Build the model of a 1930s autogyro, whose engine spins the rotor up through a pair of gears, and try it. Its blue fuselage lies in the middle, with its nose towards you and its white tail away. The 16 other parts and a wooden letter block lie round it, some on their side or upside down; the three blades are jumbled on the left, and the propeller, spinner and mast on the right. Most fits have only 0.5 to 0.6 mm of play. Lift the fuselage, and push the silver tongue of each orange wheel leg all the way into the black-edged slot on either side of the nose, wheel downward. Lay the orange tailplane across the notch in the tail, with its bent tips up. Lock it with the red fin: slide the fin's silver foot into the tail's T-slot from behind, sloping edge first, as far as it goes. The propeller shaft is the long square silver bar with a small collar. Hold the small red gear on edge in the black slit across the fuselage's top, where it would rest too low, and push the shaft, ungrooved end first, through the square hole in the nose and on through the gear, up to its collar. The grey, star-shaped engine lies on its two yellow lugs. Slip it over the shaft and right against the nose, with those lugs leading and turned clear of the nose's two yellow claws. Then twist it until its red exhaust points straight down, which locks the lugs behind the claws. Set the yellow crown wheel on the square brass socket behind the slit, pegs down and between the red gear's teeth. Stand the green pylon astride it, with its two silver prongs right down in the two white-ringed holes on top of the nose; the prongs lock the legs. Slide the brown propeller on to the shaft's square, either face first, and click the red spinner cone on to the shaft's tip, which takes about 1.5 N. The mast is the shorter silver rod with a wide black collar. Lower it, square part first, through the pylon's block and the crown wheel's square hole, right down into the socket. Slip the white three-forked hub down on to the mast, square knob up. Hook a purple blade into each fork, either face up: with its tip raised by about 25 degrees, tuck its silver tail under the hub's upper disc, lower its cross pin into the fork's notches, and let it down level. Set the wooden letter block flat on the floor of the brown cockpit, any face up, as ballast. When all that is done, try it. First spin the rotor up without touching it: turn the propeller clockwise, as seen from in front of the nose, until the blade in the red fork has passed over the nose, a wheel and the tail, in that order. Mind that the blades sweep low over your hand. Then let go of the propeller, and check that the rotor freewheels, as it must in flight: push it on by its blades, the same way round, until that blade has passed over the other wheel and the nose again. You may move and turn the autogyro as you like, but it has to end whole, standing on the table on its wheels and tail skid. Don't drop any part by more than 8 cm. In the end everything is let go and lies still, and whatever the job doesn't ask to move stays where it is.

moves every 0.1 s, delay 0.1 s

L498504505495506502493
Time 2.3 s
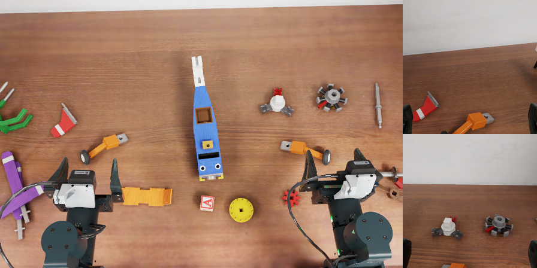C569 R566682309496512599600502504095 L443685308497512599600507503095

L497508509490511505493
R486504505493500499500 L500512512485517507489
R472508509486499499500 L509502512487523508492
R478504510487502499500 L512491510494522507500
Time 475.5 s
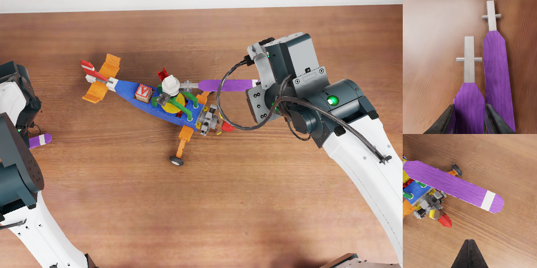C569 R528665334478583551592500540000 L378718322440575472469511594025

R502497495 L535461509501527496490
R501496497 L536462509501527495490
R501496498 L537463508500527495490
L537463509501527495490
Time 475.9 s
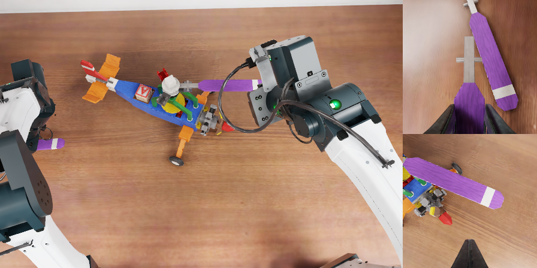C569 R529664333478583552592500539000 L390710323438577486499517599025

L538464508501527495490
L538465507501527495490
L539465507501527495490
L539466505500527495490
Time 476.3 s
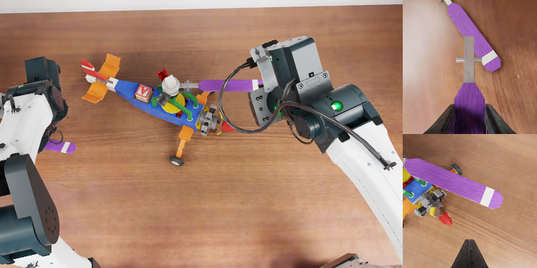C569 R529664333478582552592500539000 L401704325440580499525520595025

L540467504500527494490
L540468502500528494490
L541468502500528494490
L541468501500528494490
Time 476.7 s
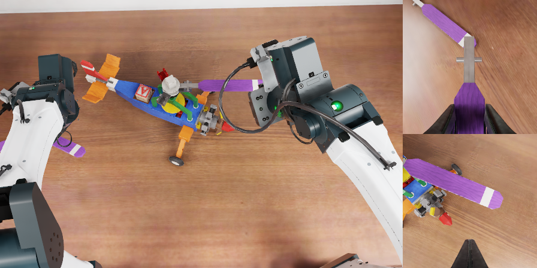C569 R529664333478582552592500539000 L410698326445583510548522585025

L541468501500527494490
L541468502500527493490
L542466503501527493490
L542462507503528493490
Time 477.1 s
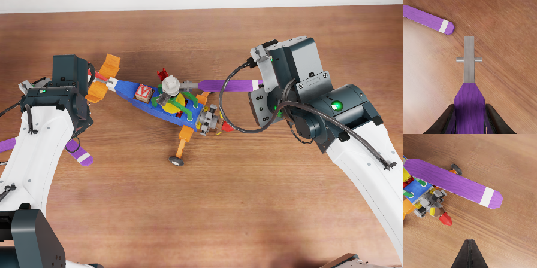C569 R529664333478582552592500539000 L421694324452587515569526567025

L542458509505528492490
L542456508505527492490
L543457506504527492490
L544458506505528491490
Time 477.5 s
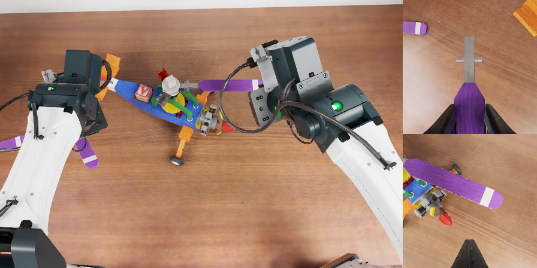C569 R529664333478582552592500539000 L434688325464591521587525542025

L544458505505528491490
L544457503504528491490
L545457503504528491490
L545458503504527490490
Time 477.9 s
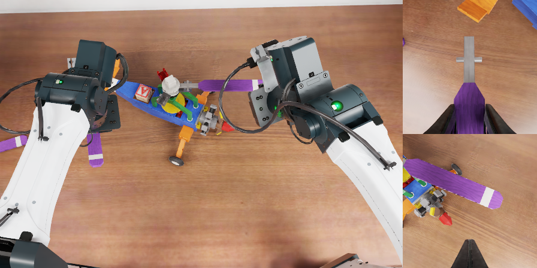C569 R529664333478582552592500539000 L444682326474593525596522520025

L545461502503527490490
L545465501502527490490
L545468500501528491490
L543468499501526491490
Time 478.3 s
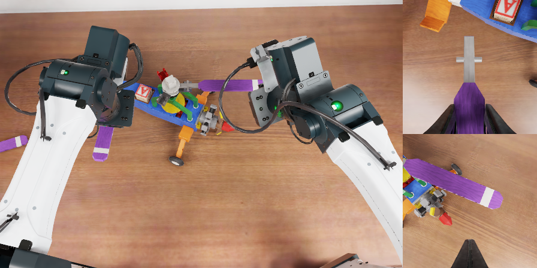C569 R529664333478582552592500539000 L455674327486595527599516494025

L541468499501525491490
L538469499502523491490
L535471498502521491490
L527475497503515492490
